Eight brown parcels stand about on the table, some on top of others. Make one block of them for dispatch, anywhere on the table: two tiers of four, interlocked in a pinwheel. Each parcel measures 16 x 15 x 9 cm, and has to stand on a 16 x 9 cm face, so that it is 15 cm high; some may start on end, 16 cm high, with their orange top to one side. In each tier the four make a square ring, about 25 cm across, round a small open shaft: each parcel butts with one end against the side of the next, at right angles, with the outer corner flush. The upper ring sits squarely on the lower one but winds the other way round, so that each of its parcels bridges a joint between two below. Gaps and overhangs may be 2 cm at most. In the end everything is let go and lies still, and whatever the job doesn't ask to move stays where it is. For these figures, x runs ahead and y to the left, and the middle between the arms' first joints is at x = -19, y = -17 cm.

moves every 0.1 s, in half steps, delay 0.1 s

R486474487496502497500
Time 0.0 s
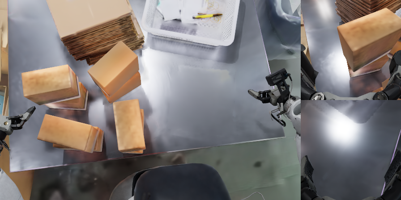C578 R606777328457557570587505549121e630742204 L389735300527525593596501472121e414754184

R474448477492502497500
R454414463491502492500
R446400453486504489500
R428394450484502489500
R422400451482504487500
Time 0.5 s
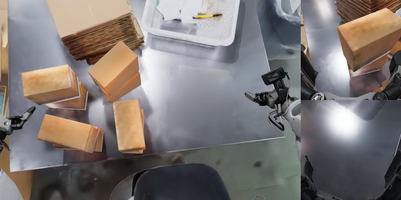C578 R597761319464568564590506544121e634736204 L389735300527525593596501472121e414754184

R405410452481504484500
R395420452481502484500
R387438453479502484500
R386452455477506483500e489154579
R395476452470516476500e427186596
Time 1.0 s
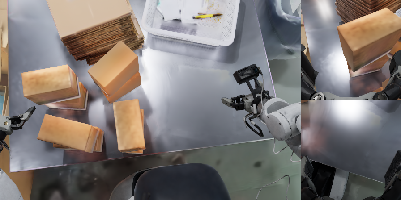C578 R569740306472582550592508538121e638698224 L389735300527525593596501472121e414754184

R367490451466512473500e375258625
R346502451466504477500e351336637
R351504458469502482500e348400616
R364502465472504487500
R368500467476506489500
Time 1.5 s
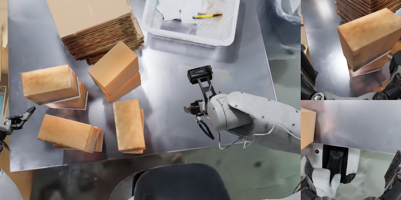C578 R539738295489595528596503527121e613656245 L389735300527525593596501472121e414754184

R368498466477506492500
R366498465475506493500e346468533
R366498465477506494500e343470514
R373496473483508493500
R377496471487506495500
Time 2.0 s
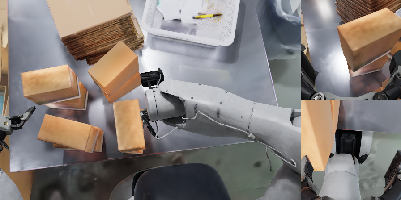C578 R502737285498600504598501519121e574648256 L389735300527525593596501472121e414754184

R383498470489504496500e372500478
R410498479496504497500e400498471
R435498490
R468498498
R490500498e485498491
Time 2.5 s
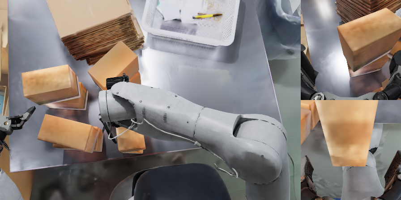C578 R481736279499600500599501516121e552649253 L389735300527525593596501472121e414754184

Re495496493
hold
hold
hold
R500522498
R498544498500502500500
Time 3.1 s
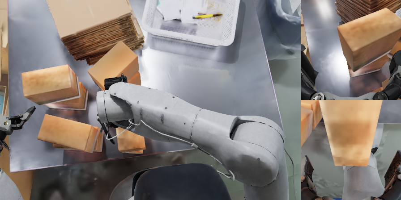C578 R481737280499600501599501516121e550649253 L389735300527525593596501472121e414754184

R501562492496502499493
R501568492498500500493e474510495
R503554494498500500488e469498482
R508536503503500496491
R503516505502500498460
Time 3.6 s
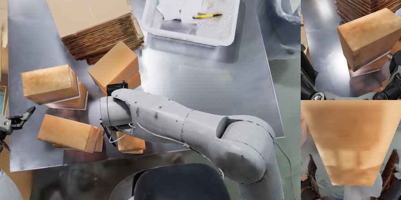C578 R481750279499600500599501515107e546651253 L389735300527525593596501472121e414754184

R502506498498500500460
R500500498498500500473e487490481
R500500498500500500475e484488479
R500494500500500500476
R500486498500500500477
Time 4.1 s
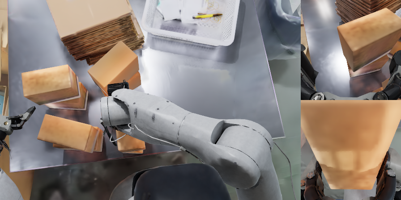C578 R481751279499600500599501515090e544650251 L389735300527525593596501472121e414754184

R500468500500500500477
R498450502
R495448507
R495454507e496476469
R495472505e493484474
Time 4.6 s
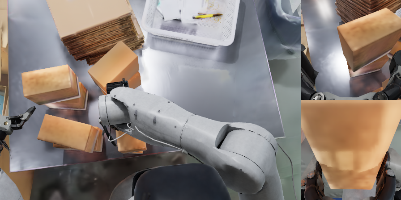C578 R482744278500600499599500516090e545648249 L389735300527525593596501472121e414754184

R497486508
R499494506
R497494504
R497494504
R497494504
R497496504
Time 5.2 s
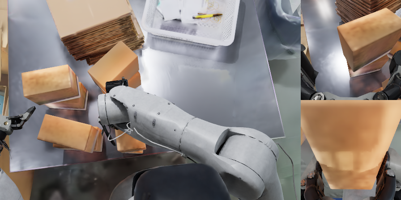C578 R482741279500600499599500516089e545646246 L389735300527525593596501472121e414754184

R498496502
hold
hold
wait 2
R532500504
R564500508
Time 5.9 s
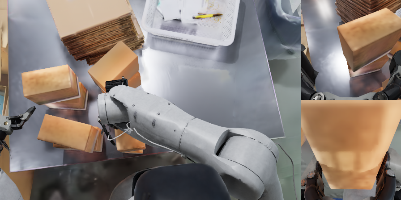C578 R483741279499600499599501516089e548645246 L389735300527525593596501472121e414754184

R603504513
R623510515500504500490
R632530514
R628548513500506500490e569486499
R608580510498508498490e546506517
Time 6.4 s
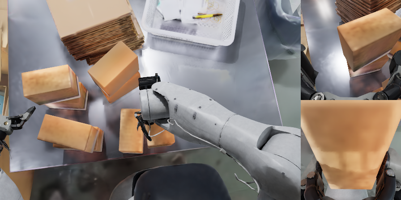C578 R512747283498600500599502514089e564641248 L389735300527525593596501472121e414754184

R592600509498508498490
R561622501496506499490
R543632500496508499490
R521624494496506499490
R514612490494504497490
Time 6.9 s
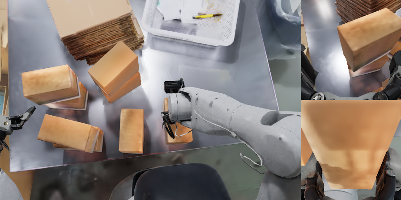C578 R525772287498600501600502507089e569648257 L389735300527525593596501472121e414754184

R503584492
R503560494e498546534
R501530496e505526519
R499510496
R499502496
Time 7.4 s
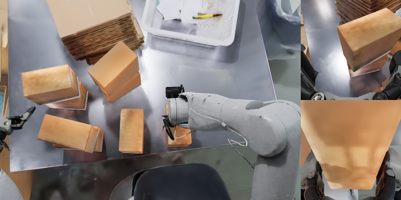C578 R527788286499600500600501506089e566659266 L389735300527525593596501472121e414754184

R499502496
R499502496
R499502496
R501502496
R501502496
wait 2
R500502498500500500516 L524492511493502503500
R500500498500500500516 L549484521485506505500
R498476498500500500512 L585474534474514509500
R500454498 L604474542465516514500
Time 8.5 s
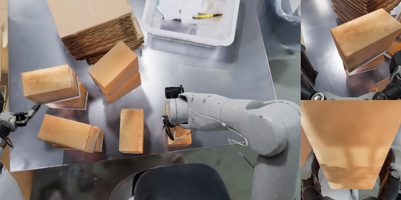C578 R526787286499600499600501506103e566658265 L396734303528534590595500470121e410751187

R486430499 L614478545458522521500
R474418497 L611486547453524524500e404378590
R433436488502504500516 L600492543453524526500e424368606
R402460478502506500516 L585504536450522529500
R379484472502504500510 L585502536454522530500
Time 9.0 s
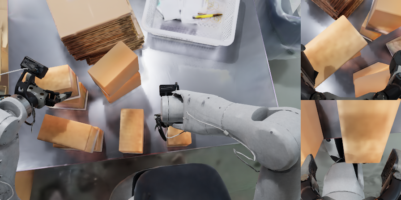C578 R514771282499600499600501503118e562652259 L425733313532577556587499451121e393724211

R373500471502504500500 L589496537456522530500e501332618
R378512467500504500500 L575504532452520538500e525304617
R387516471 L579506535449522545500e572288629
R413514478500502500500 L580504539451520548500e618284630
R434512484 L573500544454518552500e668292625
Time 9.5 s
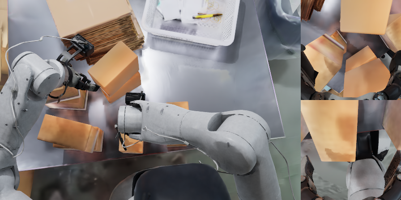C578 R485773274499600499600501499119e545657257 L449737319523595519575495434121e402694237

R467506494 L553492544465512548500e679332598
R488502498 L536486545478508543500e678376569
L508482534495502528500e604436531
L489490516502498513500
L489498504
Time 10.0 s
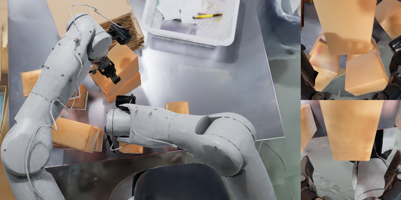C578 R481773273499600499600501499119e540660257 L459736325501600500570500429121e429669253

hold
hold
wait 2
R501514482
R499526461
R503550462500500498494
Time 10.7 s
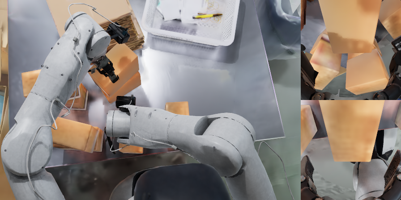C578 R481775272499600500600501498119e539661257 L458736325500600500571500430121e429669253

R502568478500500500494 Le513478494
R504562491498500500488e502554535 Le517472495
R503548494498500498491e511552539 L491494504
R497524495496500501460
R497506495498500502460
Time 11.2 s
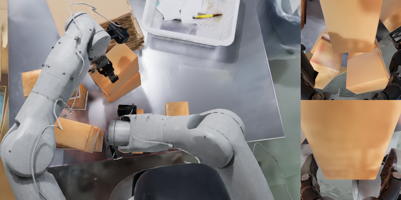C578 R481788268500600500600500498101e537669261 L458736326499600500571501429121e431666253

R498496500500500502472 Le518474493
R498498500500500502474e512508510 Le520470493
R498490500500500500475e514504511 L491496502
R498482500500500500476
R496466501
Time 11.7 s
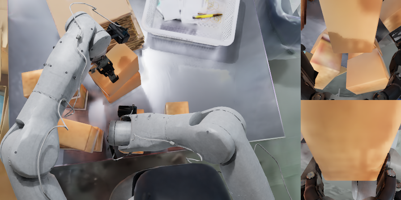C578 R482788267500600499600500498091e539670262 L458736326499600500571501429121e433663252

R497450506 Le517478495
R497450506 Le520476493
R497458506 L492498501
R498476502
R496488501
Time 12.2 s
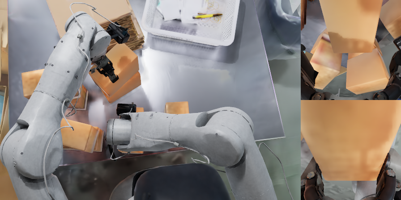C578 R481779268500600499600500498090e541665261 L458736326499600500571501429121e435661252

R498494502
R497494504
R497496504
R497496504
R499496504
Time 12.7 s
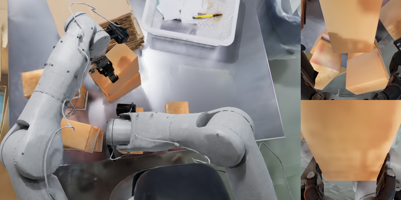C578 R481779267500600499600500498090e542665261 L458736325500600500571500430121e435661251

R499496504
hold
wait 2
R506502503500484500490
R513504506500466500490
R520508504498454500490
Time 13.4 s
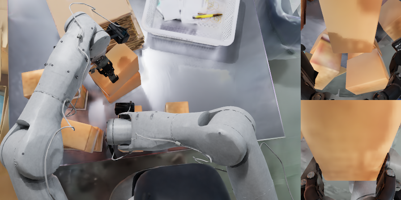C578 R482778269500600501599500511090e543665262 L458736325500600500571500430121e435661251

R520508502498446502490e505490497
R520508502498442500490e501486492
R525506509503440496490
R521506506500440498490
R522506504500438498490
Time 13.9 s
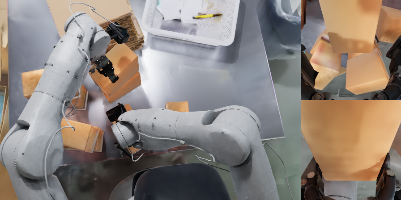C578 R486780271498600499579502562090e545664262 L458736325500600500571500430121e435661251

R521506508500440498490e518506511
R523506508500440498490e523512518
R518508501498440502490
R518508499498440500490
R525508507500442498490
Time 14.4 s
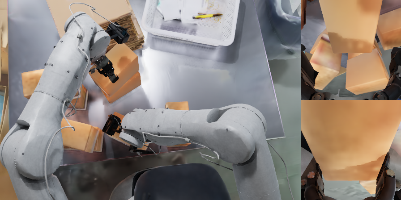C578 R491781273498600499531501595089e548663263 L458736325500600500571500430121e435661251

R524508511502442498490e524508515
R527514509500454500490e529516522
R526520503496466501490
R524532500498482500490
R522542500
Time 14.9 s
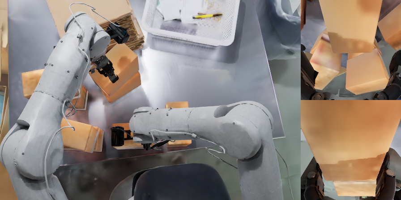C578 R496784275498600500494500600089e551664265 L458736325500600500571500430121e435661251

R515528497e507524516
R509512494e508516512
R501504494
R501502494
R501502494
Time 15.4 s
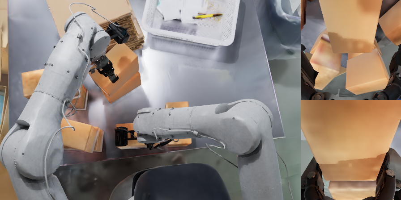C578 R498788276498600500494500600089e553667267 L458736325500600500571500430121e435661251

R501504494
R501502496
R501502496
R505498497
R511492498
R522490500
R530490505
R525496509502502498490
R517502509
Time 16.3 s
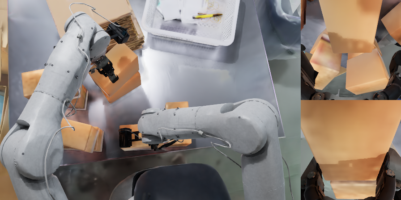C578 R502787275499600499493501600089e556666268 L458736325500600500571500430121e435661251

R507504507e507506505
R503504507
R499502504
hold
R499500504
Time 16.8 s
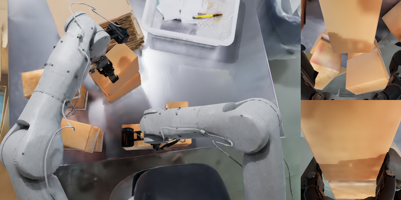C578 R504788275500600499494501600089e557666268 L458736325500600500571500430121e435661252

R499500504
R499500504
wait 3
R502498502500500500516 L500522500
R500498502500500500516 L500542500
R502472502500500500512 L497562495498498500494
R502448498 L496568497498498500494
R515420495500504500500 L494554497498500502488
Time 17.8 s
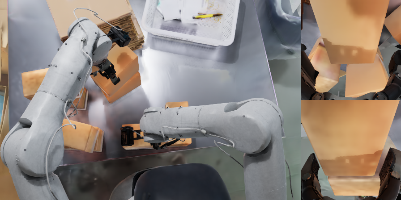C578 R504783276499600499494500600103e561662266 L459746326501600501571500430116e435663253

R530404491500506502500 L496536497500500502491
R576422496502510502517 L500518498500500500460
R617446495502516502517 L498506498500500500460
R642476502500518502510e638478467 L498502500500498500472e510492500
R644494512499518504500e641496465 L498502500500498500476e512492500
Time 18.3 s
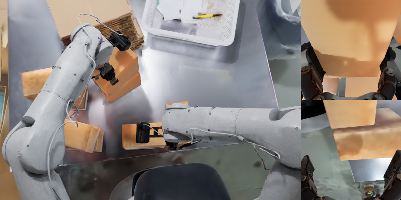C578 R525766276497600501505499600120e582652258 L459750325501600501571500430089e435665253

R644506512497518504500 L496494499500500502478
R641508516497516504500 L496486499500500502479
R633510516497514504500 L496468499500500500479
R627512517499514504500 L500452502
R597510512499510504500e585532449 L502446509
